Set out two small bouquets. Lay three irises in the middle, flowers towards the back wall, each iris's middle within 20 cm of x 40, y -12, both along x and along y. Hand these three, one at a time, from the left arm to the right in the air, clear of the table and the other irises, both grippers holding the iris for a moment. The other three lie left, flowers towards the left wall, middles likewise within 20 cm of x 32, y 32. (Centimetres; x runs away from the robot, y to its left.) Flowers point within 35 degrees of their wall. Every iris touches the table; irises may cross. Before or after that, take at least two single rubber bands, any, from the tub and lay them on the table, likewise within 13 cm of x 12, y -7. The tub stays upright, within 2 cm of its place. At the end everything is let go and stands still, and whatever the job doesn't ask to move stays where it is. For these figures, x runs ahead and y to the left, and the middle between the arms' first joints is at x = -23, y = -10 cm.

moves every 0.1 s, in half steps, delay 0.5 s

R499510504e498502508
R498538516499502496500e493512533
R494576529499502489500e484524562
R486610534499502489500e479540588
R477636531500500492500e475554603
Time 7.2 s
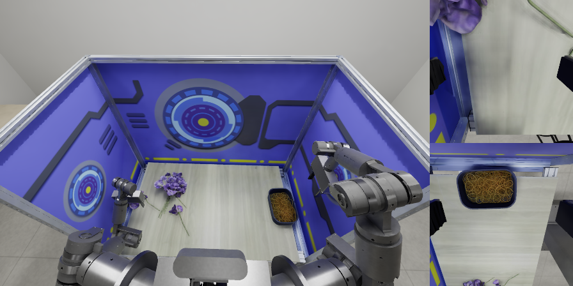C548 R623721367499600500497500400096e603602304 L363797377500600500600500498096e358783327

R468656524500500492500e470570612
R456666508e468584613
R445668490498498501500e469594608
R441660475498498506500e473598596
R441644460497500510500e475596580
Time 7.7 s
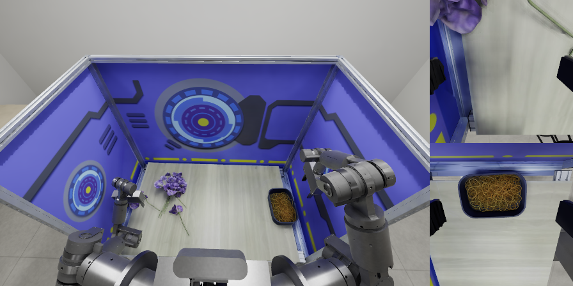C548 R620744375507600502496502400096e599611320 L363797377500600500600500498096e358783327

R444620455495502511500e480586563
R456586458495502509500e485566544
R475548472e491538523
R491518489e498514508
R499504498
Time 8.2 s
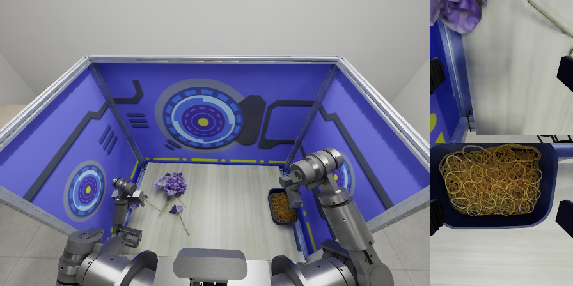C548 R606788373504600502496502400096e591632345 L363797377500600500600500498096e358783327

hold
hold
hold
R496506501500496500460
R494514498499492502460
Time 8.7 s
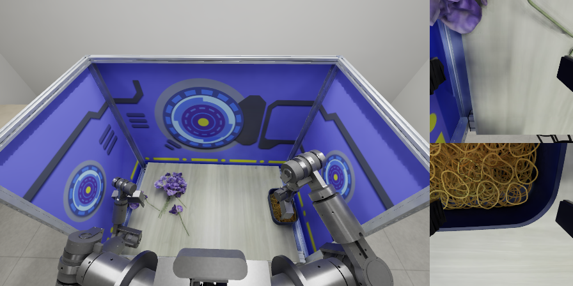C548 R599800368500600500495500400096e589644353 L363797377500600500600500498096e358783327

R494520498499490502462
R494522498500490500473
R497524497500494500491
R500526500
R502526501
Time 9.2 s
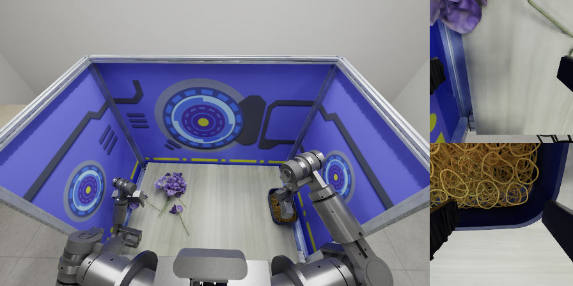C548 R599801368500600500498500400060e588646354 L363797377500600500600500498096e358783327

R501528498
R501528498
R500516500
R500516500
R500524500
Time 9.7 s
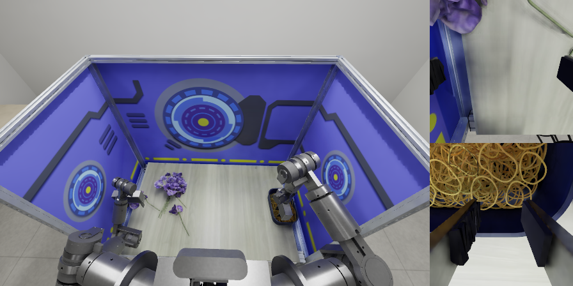C548 R598808367499600500503500400035e587651357 L363797377500600500600500498096e358783327

R501528498
R501528498
R502528501
R502526501
R501522498
